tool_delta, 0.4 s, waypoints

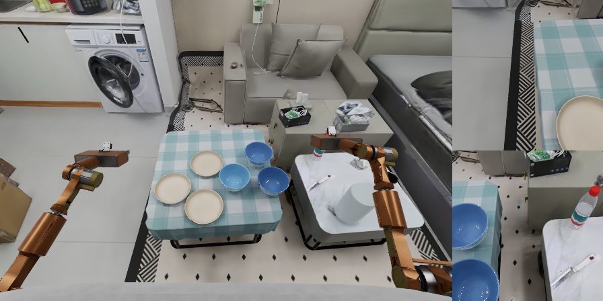R 427 651 665, -1 58 81, 100 0 1, 84. L -458 697 611, 1 59 81, 100 0 -1, 84. Base. Camera 1056, 1 74 67, 100 -1 0

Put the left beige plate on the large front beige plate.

R500500500500500500500 L500500500 B520505495
